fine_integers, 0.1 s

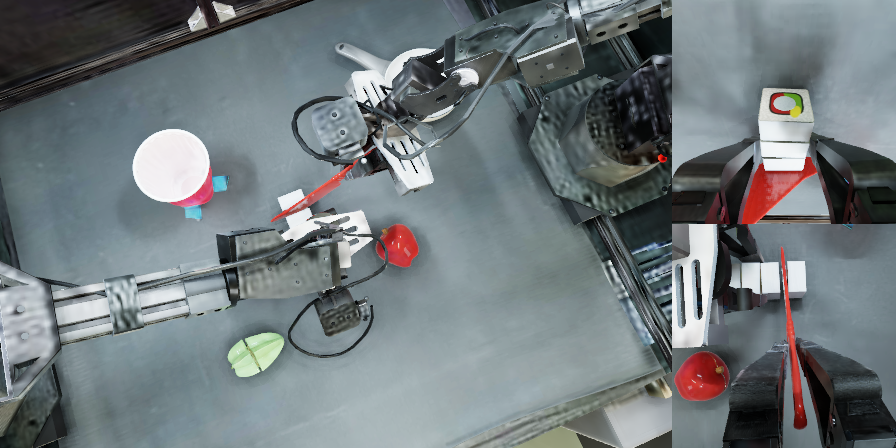R 80 -96 111, 0 53 -85, 100 3 2, 4. L 46 -15 25, 35 1 -94, -2 100 0, 37. Camera -117 0 724, 22 -8 -97, -37 -93 0
7967,-9593,11081,-18754,-19376,-5623,436,4610,-1462,2538,-287,27865,48,3710

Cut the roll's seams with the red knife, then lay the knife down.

8246,-8479,10738,-18700,-19265,-5799,0,4617,-1376,1683,-339,27936,201,2548
